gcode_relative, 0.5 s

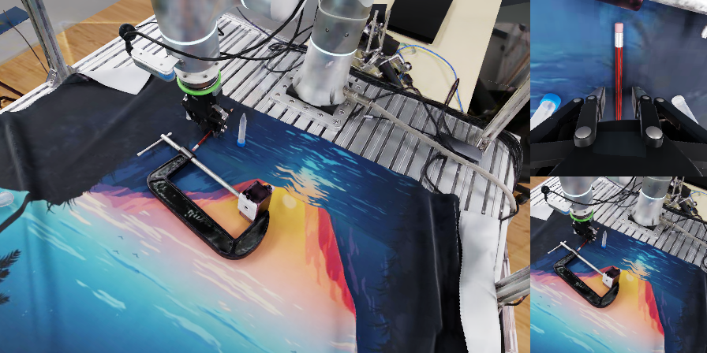R 315 -165 18, -21 0 -98, 1 -100 0, 29. Camera 852 202 695, -57 -21 -79, -49 87 12

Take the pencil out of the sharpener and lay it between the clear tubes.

G91 G1 X0.0 Y-0.2 Z7.2 A0.0 B-0.2 C0.0 S28.5
